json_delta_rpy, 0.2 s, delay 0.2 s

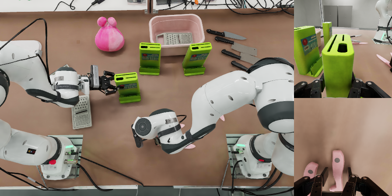R 88 -19 14, 6 -20 -98, 96 29 0, 45. L 348 179 134, 14 -93 -34, -99 -15 0, 49. Camera -45 29 1035, 32 1 -95, -1 -100 -1

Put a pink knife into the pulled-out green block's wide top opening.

{"right": {"position": {"x": 0.3, "y": -0.5, "z": -0.4}}, "left": {"grip": 0.11}}
